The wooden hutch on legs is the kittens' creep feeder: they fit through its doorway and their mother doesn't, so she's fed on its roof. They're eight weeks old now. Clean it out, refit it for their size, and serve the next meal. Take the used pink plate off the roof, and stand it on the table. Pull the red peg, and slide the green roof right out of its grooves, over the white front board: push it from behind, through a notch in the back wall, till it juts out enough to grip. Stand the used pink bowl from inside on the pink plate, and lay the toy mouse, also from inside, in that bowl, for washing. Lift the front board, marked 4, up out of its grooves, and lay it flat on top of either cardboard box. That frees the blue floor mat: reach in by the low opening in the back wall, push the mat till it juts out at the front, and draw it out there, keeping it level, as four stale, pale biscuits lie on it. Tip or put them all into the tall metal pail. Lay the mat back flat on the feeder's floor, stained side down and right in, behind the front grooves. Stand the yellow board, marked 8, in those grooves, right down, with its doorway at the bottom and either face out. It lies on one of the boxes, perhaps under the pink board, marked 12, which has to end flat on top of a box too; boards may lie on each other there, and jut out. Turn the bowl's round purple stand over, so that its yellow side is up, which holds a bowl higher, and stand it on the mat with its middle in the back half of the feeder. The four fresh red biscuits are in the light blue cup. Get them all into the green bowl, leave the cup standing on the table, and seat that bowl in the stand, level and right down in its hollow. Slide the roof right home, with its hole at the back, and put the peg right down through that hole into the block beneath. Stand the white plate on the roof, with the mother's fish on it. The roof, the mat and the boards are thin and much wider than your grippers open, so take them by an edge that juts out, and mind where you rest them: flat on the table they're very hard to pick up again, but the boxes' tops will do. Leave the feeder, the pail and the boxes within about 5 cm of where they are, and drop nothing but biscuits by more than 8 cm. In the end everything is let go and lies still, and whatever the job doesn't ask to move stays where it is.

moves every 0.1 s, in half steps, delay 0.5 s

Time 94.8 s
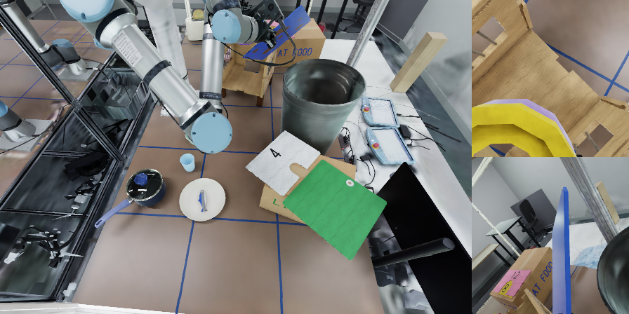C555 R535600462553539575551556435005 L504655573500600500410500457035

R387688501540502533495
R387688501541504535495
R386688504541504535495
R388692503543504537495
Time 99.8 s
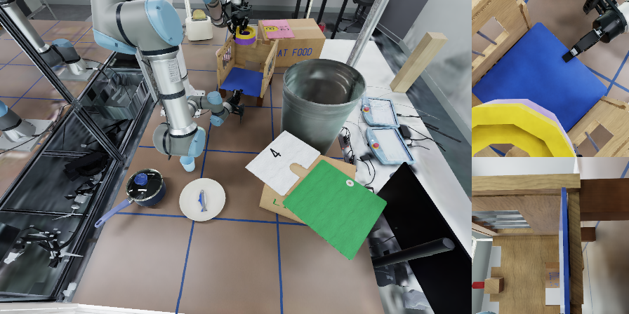C555 R510722539547499588500600502005 L504655573500600500410500457035

R469500445
R467500446
R470500447
R477500462500500500476
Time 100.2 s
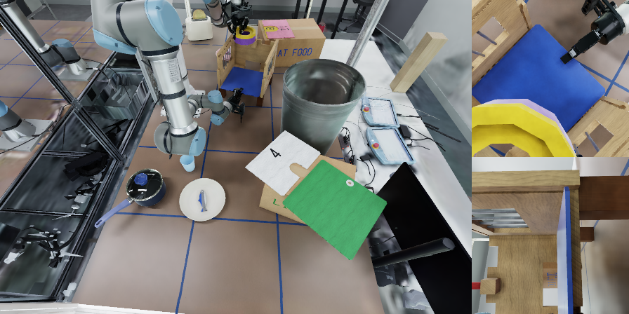C555 R511722540547500588500600500024 L504655573500600500410500457035

R485498476500500500476
R490498487500500500476
R495500495
R499500510500500500490
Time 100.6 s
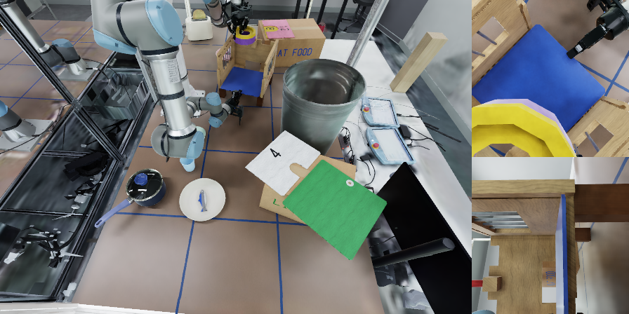C555 R509722535547500588500600500024 L504655573500600500410500457035

R505500522
R508500537
R512502547
R514502551
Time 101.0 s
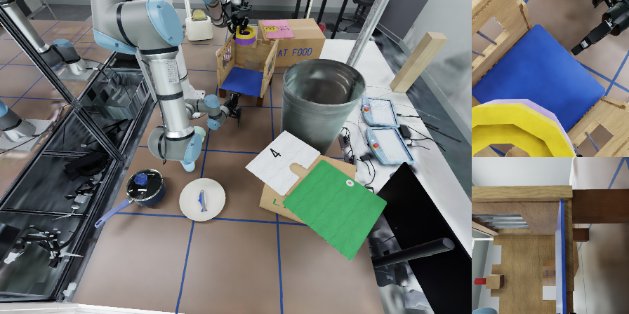C555 R506722530547500588500600500006 L504655573500600500410500457035

R515502555
R514502547
R513502541
R510502529
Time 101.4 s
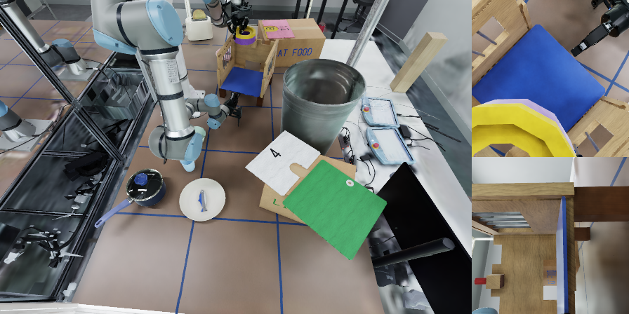C555 R507722533547500588500600500000 L504655573500600500410500457035

R506502519
R503502510
R503502506
hold
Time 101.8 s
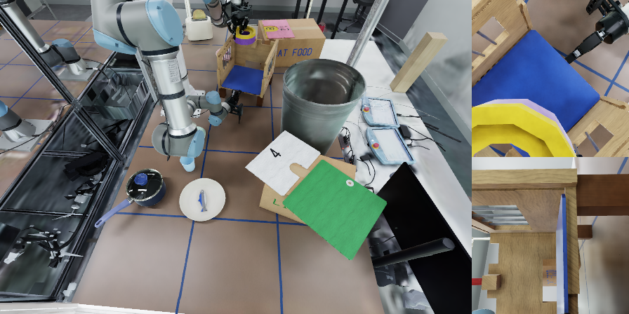C555 R508722539547500588500600500000 L504655573500600500410500457035

hold
hold
hold
R494502485 L500516498
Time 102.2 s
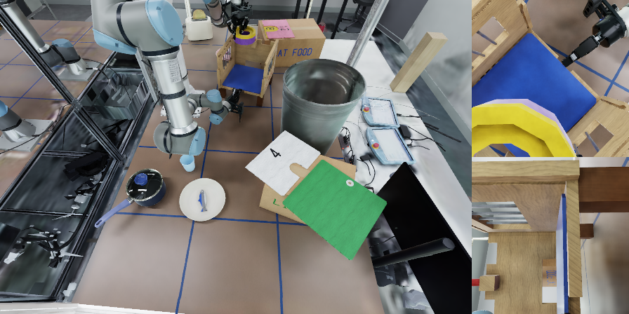C555 R509722541547500588500600500000 L504655573500600500410500457035

R488502469 L502532496498504500490
R476500434500498502540 L503572494498508502490
R465496406500496502540 L503606490498512504490
R448490371495474513540 L505650491499518506490
R435482345490454521540 L505682495499522506490
R424472322486432534540 L508704515498522504490
R418466306483418540540 L508716533498522502490
R411462295479410547540 L504704548498520498490
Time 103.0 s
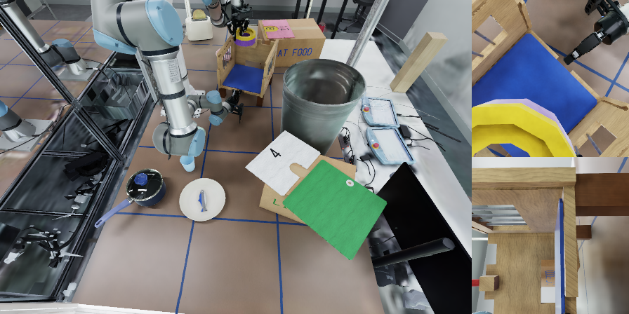C555 R509723539547500588500600499000 L504657573500600500409500458035

R406458290478406551540 L501688558498518496490
R402458286474406551536 L496650553497514494490
R401460282468406552521 L495618543497510494490
R401466280457410547510 L495588529498508496490
